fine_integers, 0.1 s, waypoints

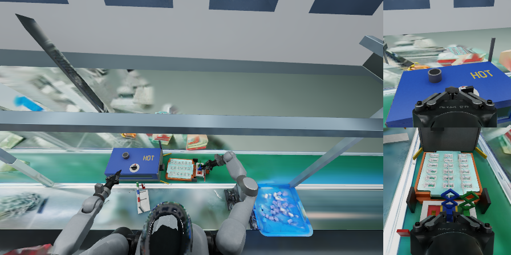R 590 -169 57, 4 71 -70, 100 -6 0, 13. L 469 442 239, 92 -15 -37, -17 -99 -1, 0. Camera -62 -48 1348, 66 -2 -75, 0 -100 3
59048,-16926,5712,-18102,-17107,-7574,1283,46872,44175,23858,25207,-2206,17082,0

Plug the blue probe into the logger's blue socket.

59048,-16926,5112,-18093,-17120,-7561,0,46867,44195,23938,25165,-2224,17082,0
